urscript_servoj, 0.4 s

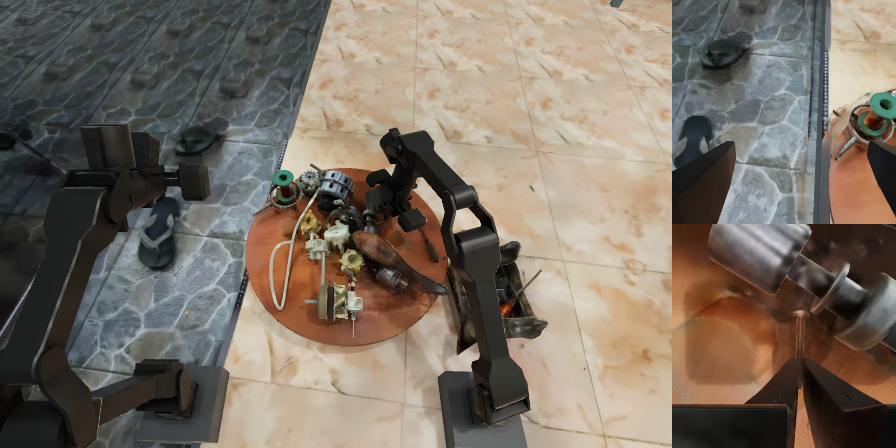R joints 18 143 128 -78 -9 -102, 441 -135 36, -9 15 -99, 87 50 0, 1. L joints 1 69 74 -43 1 0, 352 313 295, 79 0 -62, 1 -100 1, 69. Camera -100 -8 823, 55 1 -84, 2 -100 0
servoj([0.3218, 2.4886, 2.2337, -1.3539, -0.1648, -1.7733]) # right
rq_move(251) # right
servoj([0.0165, 1.1994, 1.2884, -0.7541, 0.0129, -0.0067]) # left
rq_move(51) # left

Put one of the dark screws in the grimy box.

servoj([0.2424, 2.3147, 2.0021, -1.2654, -0.1563, -1.5618]) # right
rq_move(255) # right
rq_move(49) # left
